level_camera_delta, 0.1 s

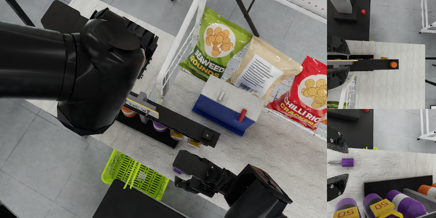R 53 926 65, -41 89 21, 46 0 89, 47. L -110 628 232, -22 97 11, 45 0 89, 24. Camera 975, 0 96 26, 100 0 0

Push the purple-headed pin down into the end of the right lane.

R493513502500500500496 L500500500500500500501
